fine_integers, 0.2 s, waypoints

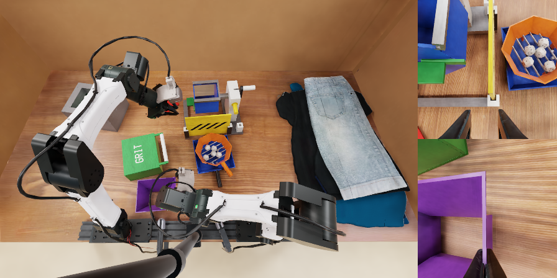R 116 70 63, 38 44 -81, 8 -89 -45, 2. L 377 68 208, 12 -63 -76, -99 -11 -7, 22. Camera -48 -50 805, 46 0 -89, 0 -100 0
11586,7016,6305,-26104,259,-5414,207,37695,6847,20781,19259,-17785,7737,2164

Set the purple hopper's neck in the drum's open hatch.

10920,6153,9272,-25911,361,-5290,0,36383,7352,20485,20642,-16444,8135,2198
